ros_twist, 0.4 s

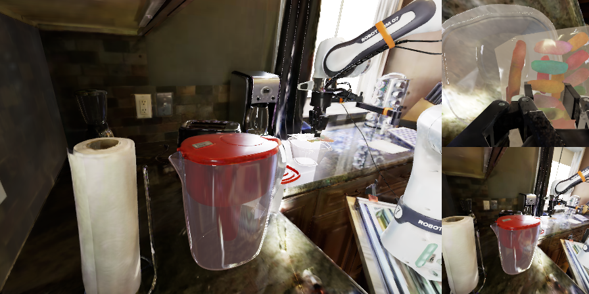R 269 -292 142, -3 2 -100, -33 94 3, 36. Camera 328 607 399, 33 -87 -36, -93 -37 3

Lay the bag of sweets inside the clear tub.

twist: {linear: {x: 0.006, y: -0.037, z: -0.032}, angular: {x: 0.00, y: 0.01, z: -0.01}}
gripper: {position: 0.000}
